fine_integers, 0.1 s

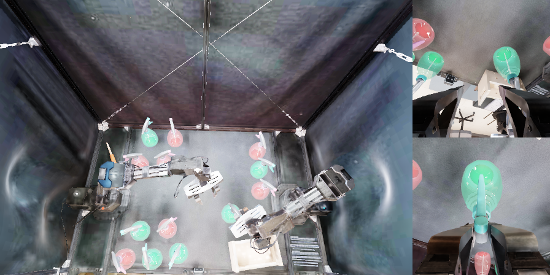R -87 -157 220, 33 22 -92, -59 81 -2, 11. L -36 -24 276, -30 -18 -94, 47 -88 1, 51. Camera -229 8 1245, 44 -2 -90, 2 -100 3
-8677,-15723,21963,-8518,26106,1458,1054,-3595,-2411,27628,29089,7225,-5180,5055

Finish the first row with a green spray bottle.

-8539,-21385,21593,-7927,26145,1412,0,-5743,2310,27297,30678,1294,-4737,5220
